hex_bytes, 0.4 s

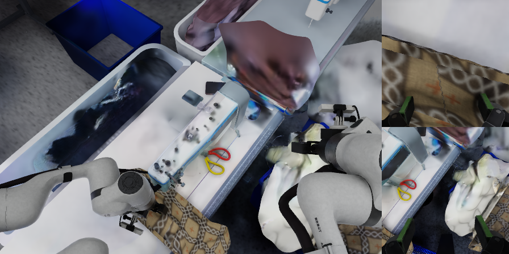R 346 752 363, -2 86 51, 100 2 0, 86. L -160 1139 279, 4 100 3, -94 3 34, 86. Camera 1161, 0 87 49, 100 0 0

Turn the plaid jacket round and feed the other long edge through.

8008008008008008000007D38857EF7F48017FA001
